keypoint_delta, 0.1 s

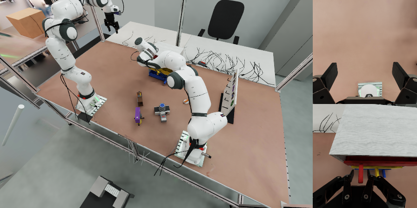R -52 832 1134, 24 87 44, 88 -1 -47, 50. L -409 617 1300, -2 100 -3, 87 0 -50, 88. Camera 1069, 0 81 59, 100 0 0

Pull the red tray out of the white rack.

R499499498496500502503500498
